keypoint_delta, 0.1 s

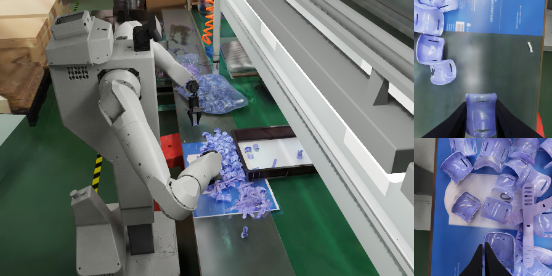R 0 1233 1427, -9 93 36, 98 2 21, 3. L -67 1237 1949, 5 93 -37, -98 -2 -19, 27. Camera 1304, 0 56 83, 100 0 0

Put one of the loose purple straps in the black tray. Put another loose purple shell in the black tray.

R531486529507500502498499500 L526490487519501502489499497
